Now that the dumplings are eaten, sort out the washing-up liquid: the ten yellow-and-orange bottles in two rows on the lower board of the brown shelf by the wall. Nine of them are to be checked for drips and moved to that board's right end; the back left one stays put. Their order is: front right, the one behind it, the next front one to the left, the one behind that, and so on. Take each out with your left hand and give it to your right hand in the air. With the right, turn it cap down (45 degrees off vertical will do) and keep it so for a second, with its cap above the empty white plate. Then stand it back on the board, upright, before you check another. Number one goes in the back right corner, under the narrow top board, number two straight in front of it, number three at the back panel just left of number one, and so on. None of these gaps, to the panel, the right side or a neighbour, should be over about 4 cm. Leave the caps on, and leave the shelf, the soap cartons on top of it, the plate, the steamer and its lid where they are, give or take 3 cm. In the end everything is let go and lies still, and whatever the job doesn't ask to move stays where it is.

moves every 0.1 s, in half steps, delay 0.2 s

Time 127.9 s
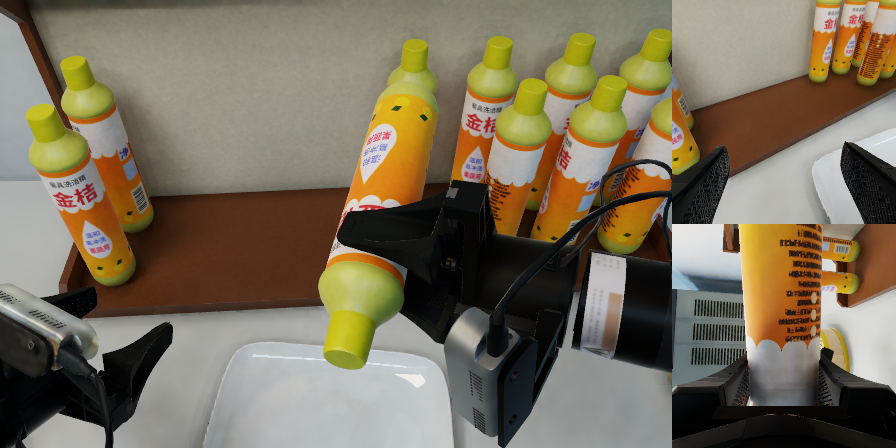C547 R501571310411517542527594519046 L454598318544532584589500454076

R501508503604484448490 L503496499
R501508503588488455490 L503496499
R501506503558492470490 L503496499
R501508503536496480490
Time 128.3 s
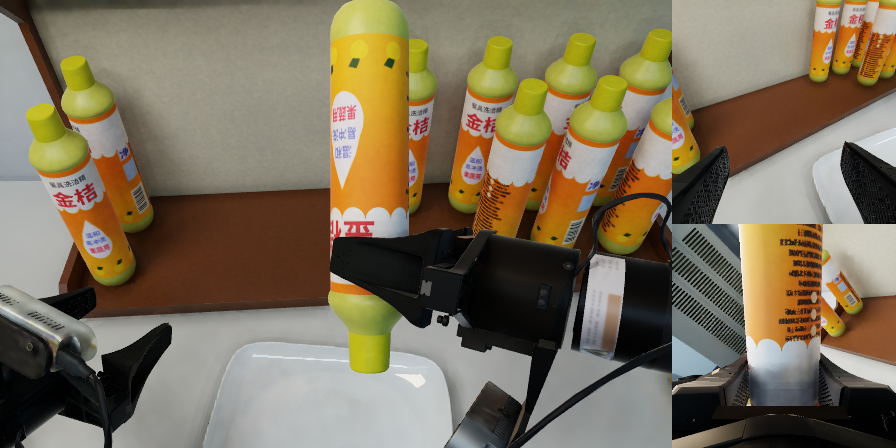C547 R501571311411517542544557570046 L454598318545531584588500453076

R501506505516498489490
R501506505510500492490
R501506505506502494490
R501506505505502496490
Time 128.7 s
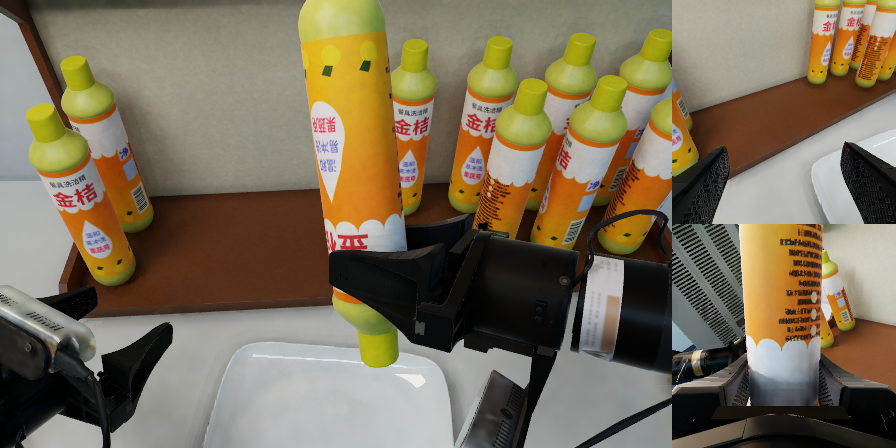C547 R501571310411517541545544578046 L455597318545530584588500453076

R503508507
R502506504
R502506504
R501506503
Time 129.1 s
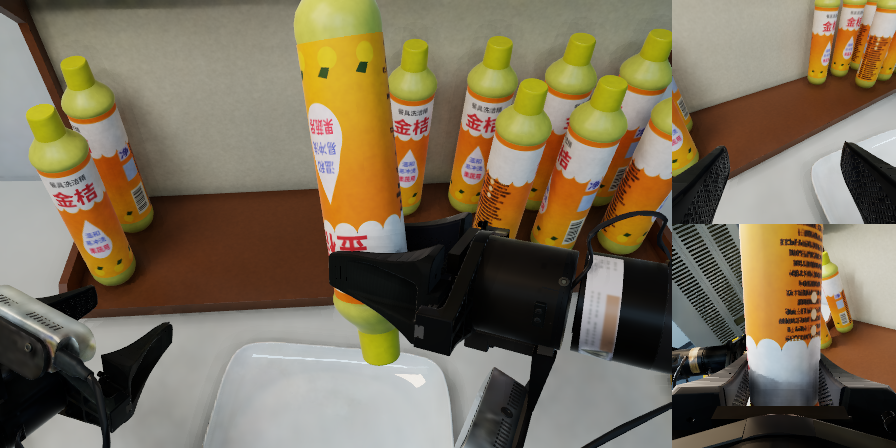C547 R501571311411518542545541579046 L454597318545530584588500453076

R500504500
hold
hold
hold
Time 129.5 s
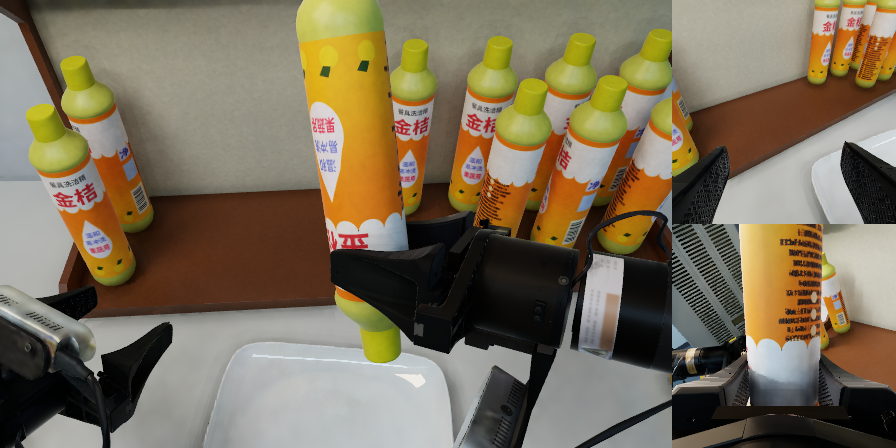C547 R501571311411518543546541579046 L454597318545530584588500453076

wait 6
R500500500495500501490
R499500502491500504490
R495488509472506518490
R489476514456510534490
R480446532434516563490
R473418549420522585490
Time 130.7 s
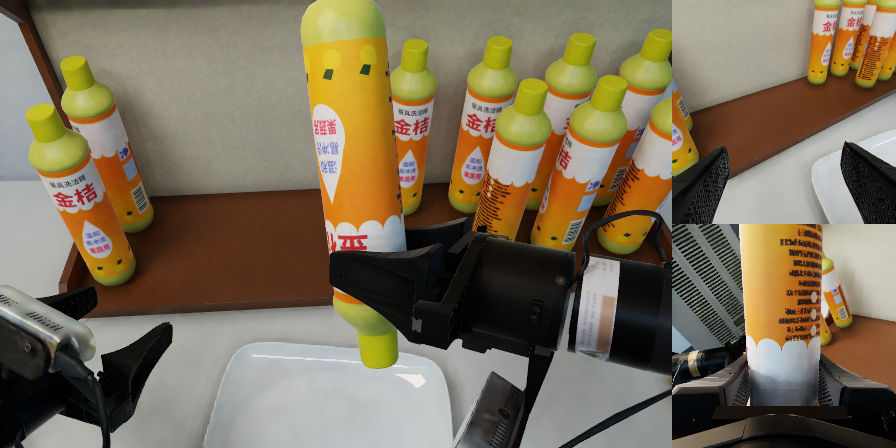C547 R501572312412518543546553571046 L454597318545530584588500453076

R479400569412526606490
R488392582413528616490
R505406592416530620490
R517418595419532622490
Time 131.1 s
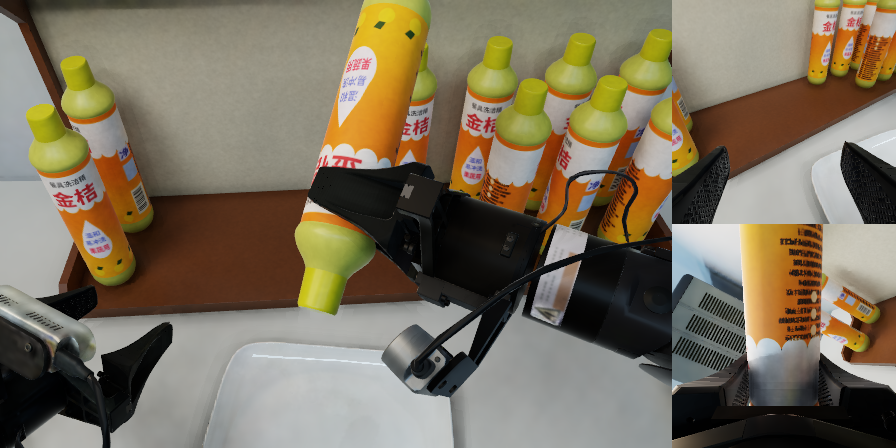C547 R497562322417499555516595526046 L454597318545530584588500453076

R535442596425534623490
R548458595431536622490
R561484588436540620490 L495502504500498500500
R568504581439544620490 L490504508500494500500
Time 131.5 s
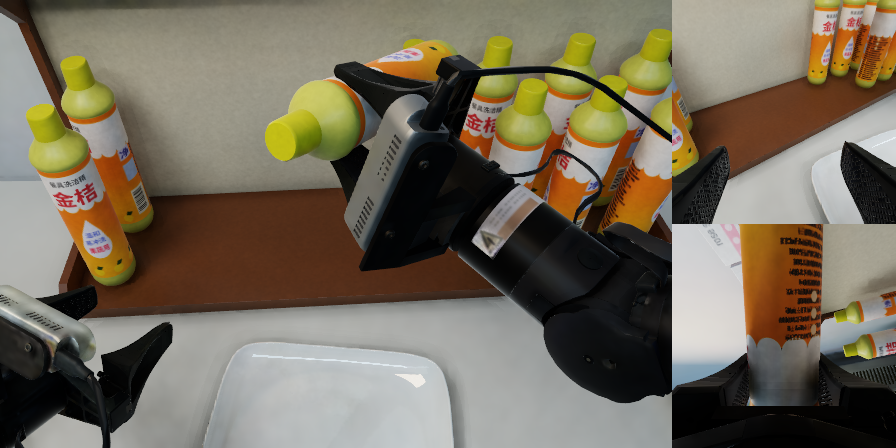C547 R500557339440485579453586481046 L454597318545530584588500453076

R574532564446550617490 L465516530500480500500
R577554551449556612490 L441524551498468499500
R576576537455560590490 L412536575500454500500
R573590526460562569490 L397544592503446499500
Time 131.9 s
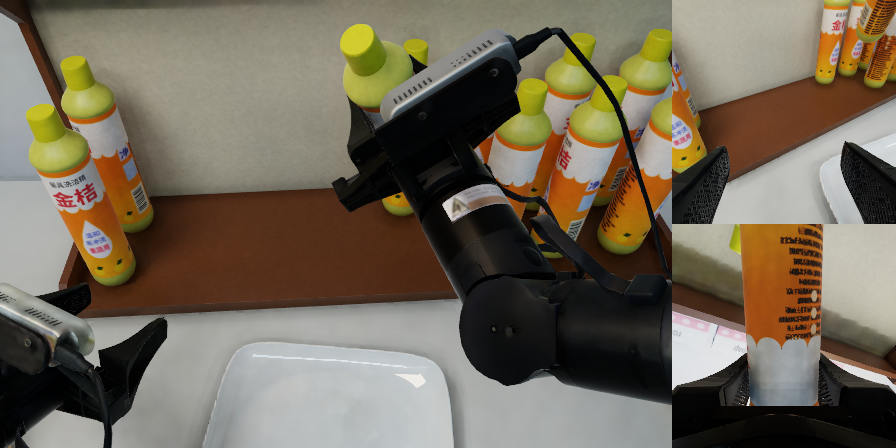C547 R511566351478493597407530481046 L450600322538531587592500460076

R562582528470552538490 L402540595506448501500
R551568536476540516490 L413536590509454501500
R534536551489522503490 L443526566509470501500
R526512565499510497490 L466520547511484502500
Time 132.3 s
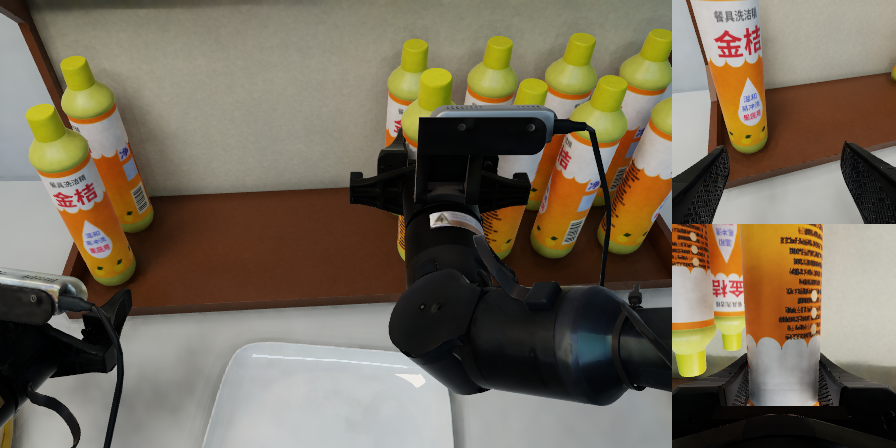C547 R521584355511517598401501511046 L434610335512533594599499488076

R519494565507502497490 L486510531509494501500
R510488557507496497490 L495504523509498501500
R499482537507492497490 L500498516507500500500
R493478524508492498490 L500494512
